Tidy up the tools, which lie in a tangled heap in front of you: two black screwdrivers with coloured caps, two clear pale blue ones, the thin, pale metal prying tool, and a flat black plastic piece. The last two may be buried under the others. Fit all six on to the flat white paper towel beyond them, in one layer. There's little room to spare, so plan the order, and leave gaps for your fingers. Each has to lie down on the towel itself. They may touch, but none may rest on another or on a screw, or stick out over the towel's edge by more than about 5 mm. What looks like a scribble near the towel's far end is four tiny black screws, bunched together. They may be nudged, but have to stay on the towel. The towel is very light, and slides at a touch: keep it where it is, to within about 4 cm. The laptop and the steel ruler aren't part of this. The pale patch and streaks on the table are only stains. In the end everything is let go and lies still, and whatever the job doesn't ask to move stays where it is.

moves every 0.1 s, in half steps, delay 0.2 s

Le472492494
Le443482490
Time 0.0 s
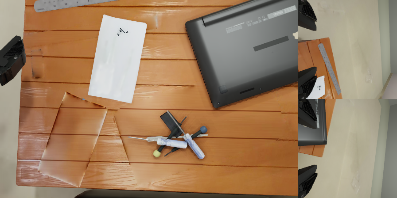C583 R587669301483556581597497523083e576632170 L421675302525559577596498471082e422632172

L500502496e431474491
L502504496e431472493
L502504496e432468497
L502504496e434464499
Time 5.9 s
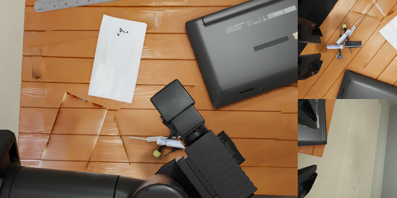C583 R587669301483556581597497523083e576632170 L513693242499600502581499558024e433618227

L484574503515498513500e536502502
L488554505504502506500
L491534509
L494526500
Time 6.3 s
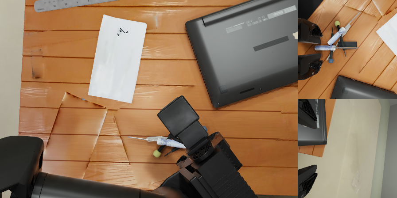C583 R587669301483556581597497523083e576632170 L511706244491599514580499559024e439619226

L498512498
L498504498
L498502500
hold
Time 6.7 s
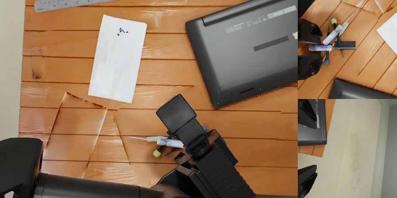C583 R587669301483556581597497523083e576632170 L510710245490599514580500559024e439620225

L498502500500500500476
L498502500500500500476
L498500500500500500484
L498500500500500500487
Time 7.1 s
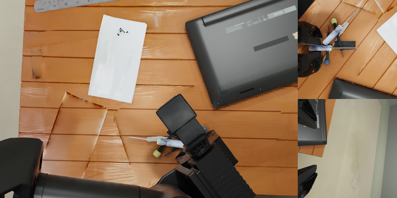C583 R587669301483556581597497523083e576632170 L510710245490599514581500559014e439620226

L498484500500500502487e501486518
L498466500500500502487e502478528
L483442517500508498490
L462430531498516496490
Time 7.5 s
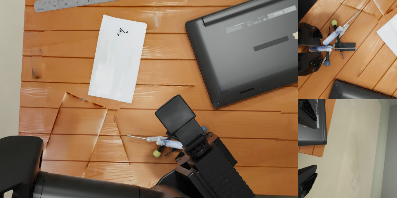C583 R587669301483556581597497523083e576632170 L509707244489599513580501560014e436617228

L424456559494530496490
L407482575492542495490e384418538
L391496582490546495490e392410532
L395494581488552497490
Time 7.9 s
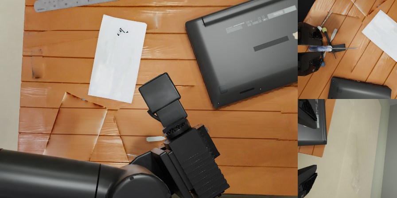C583 R587669301483556581597497523083e576632170 L500699250495599510589500545014e425609234

L393496582486552499490
L394496584488550499490
L391504582488546501490
L391514580488542505490e524470526
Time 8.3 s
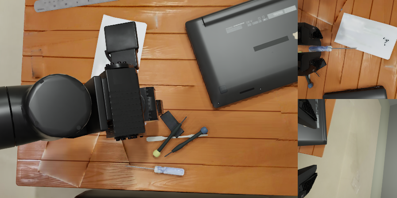C583 R587669301483556581597497523083e576632170 L478699266501600499600499503014e411592240

L414520566494528504490e531492520
L441524548498516502490
L472514524498508502490
L489504509
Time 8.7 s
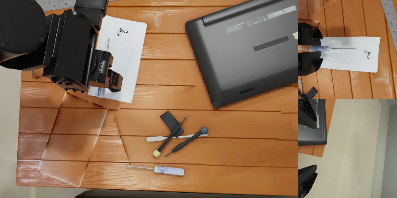C583 R587669301483556581597497523083e576632170 L462703278500600493599499483014e413587244

hold
hold
hold
L502516502
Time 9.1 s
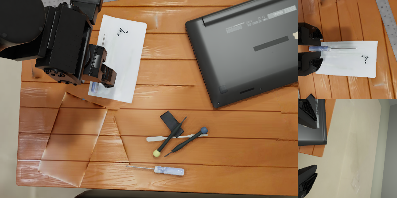C583 R587669301483556581597497523083e576632170 L459704280498600493598500481014e416588245

L502532504
L500536498
L498530496
L498516498
L500506500
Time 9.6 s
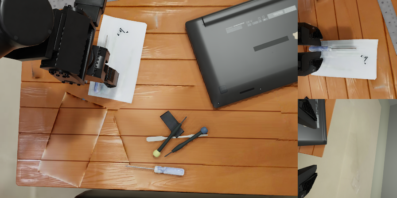C583 R587669301483556581597497523083e576632170 L460709280498600493598500481014e419590245

hold
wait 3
L500502498502500498514
L500500500502500498507
L498498498500500500505
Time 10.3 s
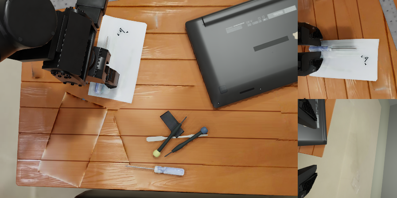C583 R587669301483556581597497523083e576632170 L460710280499600493598500480014e420591245

L500496502
L502474502
L500452502
L522436476506510498500
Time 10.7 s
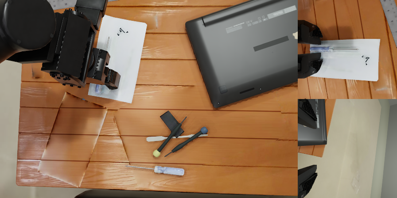C583 R587669301483556581597497523083e576632170 L460710279498600493598500480020e418590244

L544432447512520495500
L566452415514530493500
L568472411516534493500
L571486401515536491500
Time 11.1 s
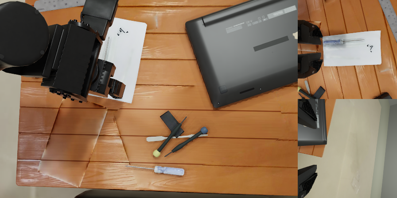C583 R587669301483556581597497523083e576632170 L465699273499600498596501471020e410586243

L569492397515536491500e482532475
L567496397513534491500e492538476
L571498399511532489500
L557500422507524491500
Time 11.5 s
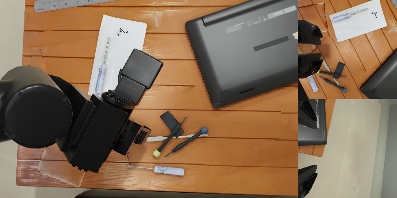C583 R587669301483556581597497523083e576632170 L479696254504599510586501448020e406589239

L542504439504516494500
L518502471502506498500
L507500485
hold
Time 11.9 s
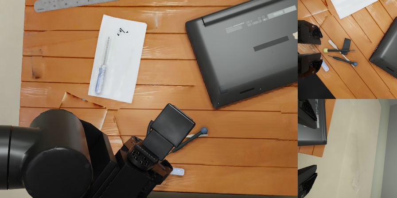C583 R587669301483556581597497523083e576632170 L489696241511598514577500436020e407594237

hold
hold
hold
hold
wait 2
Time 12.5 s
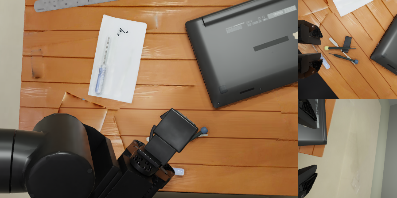C583 R587669301483556581597497523083e576632170 L489696240511598513577500436020e409595237

hold
L511518515
L522534531
L524556528
L519568521
L509556507
L504534504
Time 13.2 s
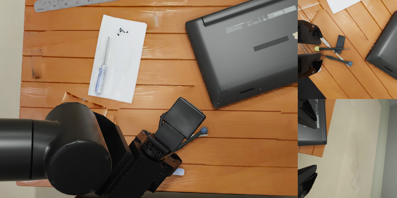C583 R587669301483556581597497523083e576632170 L493704245511598514577500436020e413597239

L502514502
L502504500
hold
hold
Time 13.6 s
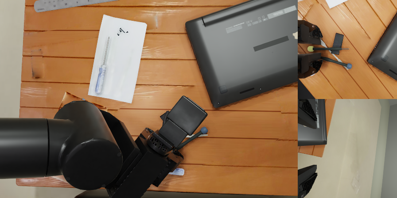C583 R587669301483556581597497523083e576632170 L493710246511598514577500436020e417600238

L502502500500500498480
L502504500500500498480
L500502498500500500487
L500502498500500500494
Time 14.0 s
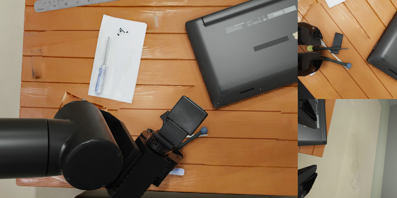C583 R587669301483556581597497523083e576632170 L494710246512598514577500436011e417600238

L500488498500500500494
L500472498500500500494
L494448523500494500494
L489432549500488500494
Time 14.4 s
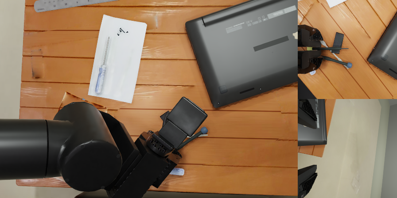C583 R587669301483556581597497523083e576632170 L494709245511598513577500436007e416599238

L476454592498474502494
L470482616496466502494
L461498631496460504494
L467498627496458502494e519498509
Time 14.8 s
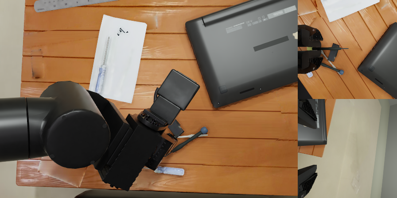C583 R587669301483556581597497523083e576632170 L490700256509599512584499446007e414595240

L469502624496460500494e529504510
L468508620494462500494
L474512594496474500494
L483512571500486500494
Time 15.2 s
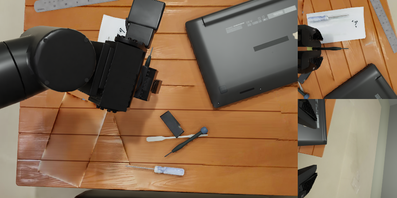C583 R587669301483556581597497523083e576632170 L482702281503599510596499472007e418593243

L492508535
L499500514
L502498502
L502498502
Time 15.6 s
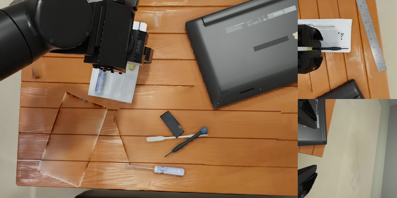C583 R587669301483556581597497523083e576632170 L479704292502600509598499482007e425593245

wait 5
L500516500
L500532500500502502494
L498536496
L500530494
L498516498
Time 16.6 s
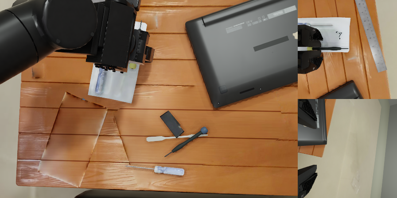C583 R587669301483556581597497523083e576632170 L479707293502600510598500481007e427594245

L500508498
hold
L500502496
L500502496
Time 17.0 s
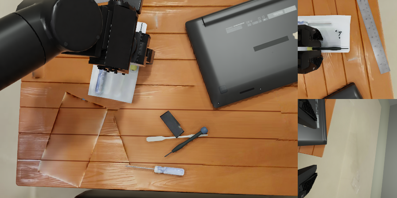C583 R587669301483556581597497523083e576632170 L479710293502600509598500480007e429595245

L498502496
hold
hold
hold
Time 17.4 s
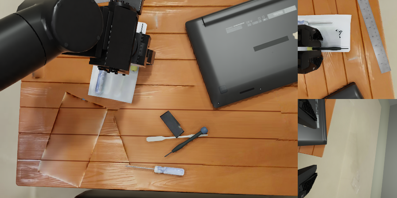C583 R587669301483556581597497523083e576632170 L479710292502600509598500480007e429596245

hold
L500500500500500500527
L500500500500500500527
L500498500500500500523
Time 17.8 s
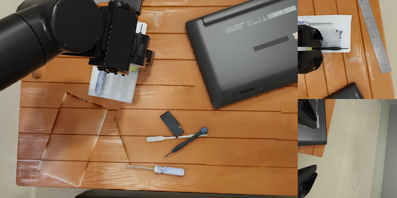C583 R587669301483556581597497523083e576632170 L479710292502600509598500480009e429596245

L500496500500500500510
L500474500
L502452500498498498500
L520436477498480498500
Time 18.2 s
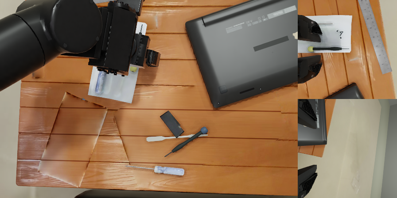C583 R587669301483556581597497523083e576632170 L479709292501600509598501480033e428595245

L536436447498464500500
L554460414494452496500
L558480406492446495500
L555492402492444495500
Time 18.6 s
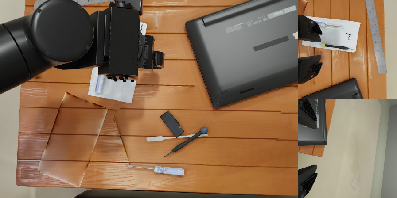C583 R587669301483556581597497523083e576632170 L482698286499600508600502499033e420596242

L555494404492442495500e501562454
L555498404492444495500
L560502406494448494500
L551504422494464496500
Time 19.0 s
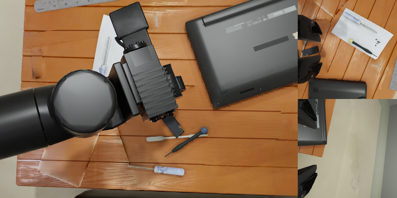C583 R587669301483556581597497523083e576632170 L492696268498600503592500540033e417606234

L538506439496478496500
L518502473500490498500e512502501
L509500485e505492510
L502498504
